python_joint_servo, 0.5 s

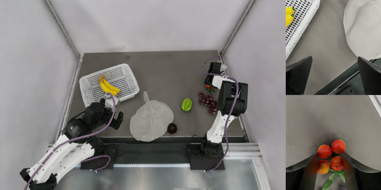R joints -10 111 67 -7 20 17, 441 -431 32, 51 -43 -74, -58 -81 7, 43. L joints -41 30 41 -47 -2 -1, 155 185 187, 64 -49 -60, -61 -79 0, 87. Camera -163 18 963, 49 3 -87, 0 -100 -3
right.servo_j([-0.173, 1.935, 1.175, -0.127, 0.342, 0.300])
right.gripper.move(0.043)
left.servo_j([-0.709, 0.518, 0.713, -0.825, -0.041, -0.015])
left.gripper.move(0.087)

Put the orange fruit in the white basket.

right.servo_j([-0.007, 1.732, 1.230, -0.257, 0.363, 0.279])
right.gripper.move(0.000)
